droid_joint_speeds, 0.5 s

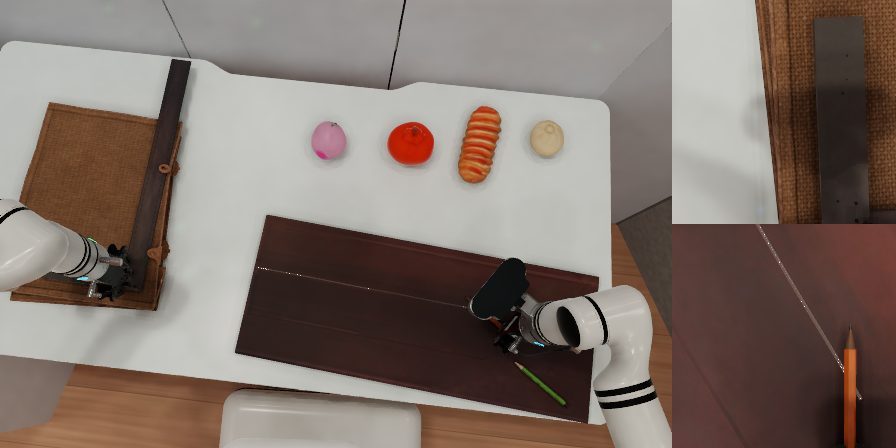R joints 15 98 75 89 -142 88 -34, 261 -297 16, 1 0 -100, 81 -58 1, 7. L joints -23 -74 -56 -84 -65 72 64, 275 353 53, 0 0 -100, 100 -3 0, 16. Camera 177 -14 971, 24 3 -97, 11 -99 0

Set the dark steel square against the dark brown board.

[0.00, 0.00, 0.00, 0.00, 0.00, 0.00, 0.00, 1.00, 0.02, 0.01, 0.00, -0.02, 0.01, -0.01, -0.01, 0.32]
